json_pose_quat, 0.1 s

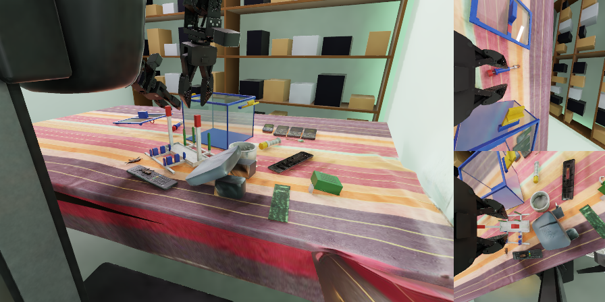R 265 -116 190, 11 18 -98, -86 52 -1, 43. L 562 128 102, 74 -17 -65, -14 -99 10, 43. Camera -361 -415 321, 88 28 -38, 31 -95 0
{"right": {"position": [0.265, -0.116, 0.190], "rotation": [0.092, -0.489, 0.866, 0.049], "gripper": 0.043}, "left": {"position": [0.562, 0.128, 0.102], "rotation": [0.074, 0.909, -0.041, 0.409], "gripper": 0.043}}

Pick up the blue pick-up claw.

{"right": {"gripper": 0.044}, "left": {"position": [0.569, 0.130, 0.082], "rotation": [0.017, 0.912, 0.024, 0.409], "gripper": 0.044}}
